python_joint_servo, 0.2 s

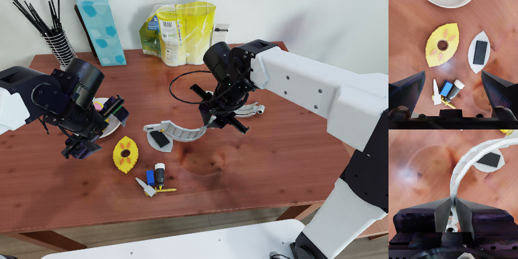R joints 24 100 84 -60 -10 72, 325 -112 153, 15 28 -95, 69 66 30, 6. L joints -32 87 75 -57 -3 -69, 301 136 170, 32 -13 -94, 59 -75 31, 75. Camera -35 -37 623, 59 -6 -80, -11 -99 0
right.servo_j([0.412, 1.742, 1.471, -1.042, -0.167, 1.255])
right.gripper.move(0.006)
left.servo_j([-0.563, 1.526, 1.316, -0.996, -0.055, -1.209])
left.gripper.move(0.075)

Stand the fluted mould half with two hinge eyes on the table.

right.servo_j([0.367, 1.759, 1.470, -1.105, -0.180, 0.996])
right.gripper.move(0.000)
left.servo_j([-0.560, 1.525, 1.314, -1.012, -0.059, -1.220])
left.gripper.move(0.074)
